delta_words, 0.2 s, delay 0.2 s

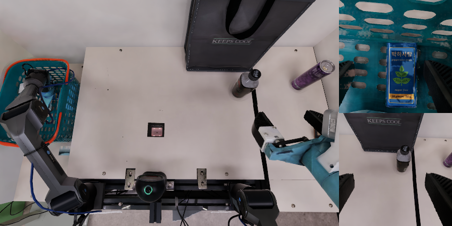R 254 371 93, -2 62 78, 100 -1 4, 94. L -620 842 312, -40 91 -5, -9 2 100, 90. Camera 863, -1 96 27, 100 1 0

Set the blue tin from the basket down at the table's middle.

R right 0 L down 1 tipaway 0 close 74
